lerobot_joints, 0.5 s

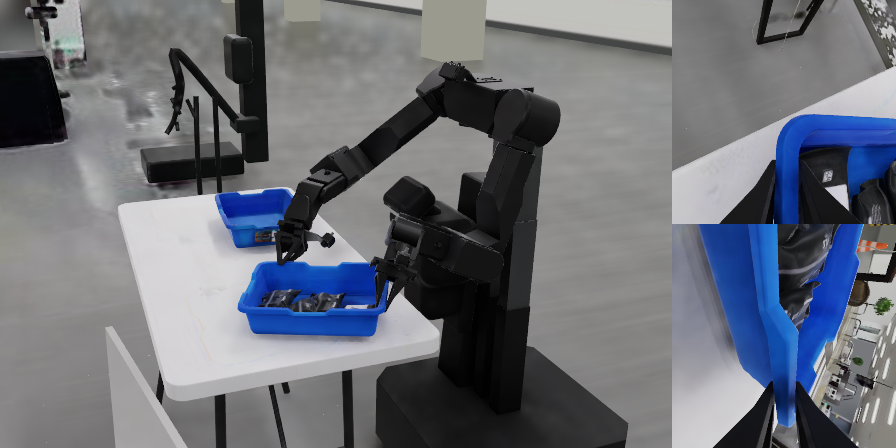R joints -53 7 62 -65 50 34 -7, 589 85 88, 54 65 -54, 28 47 84, 15. L joints 20 -1 12 97 -8 53 -75, 452 371 83, 49 40 -77, 85 -43 32, 17. Camera 1047 1677 791, -33 -88 -34, -94 35 0
{"right_j1.pos": -53.1, "right_j2.pos": 7.4, "right_j3.pos": 62.0, "right_j4.pos": -65.4, "right_j5.pos": 49.6, "right_j6.pos": 33.8, "right_j7.pos": -6.7, "right_grip.pos": 15, "left_j1.pos": 19.9, "left_j2.pos": -0.8, "left_j3.pos": 11.6, "left_j4.pos": 97.4, "left_j5.pos": -8.1, "left_j6.pos": 52.9, "left_j7.pos": -75.1, "left_grip.pos": 17}

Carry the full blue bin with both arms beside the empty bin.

{"right_j1.pos": -51.0, "right_j2.pos": 13.8, "right_j3.pos": 50.1, "right_j4.pos": -89.2, "right_j5.pos": 38.7, "right_j6.pos": 52.4, "right_j7.pos": 14.8, "right_grip.pos": 0, "left_j1.pos": 28.2, "left_j2.pos": -3.1, "left_j3.pos": 8.0, "left_j4.pos": 101.8, "left_j5.pos": -10.4, "left_j6.pos": 44.1, "left_j7.pos": -87.5, "left_grip.pos": 0}
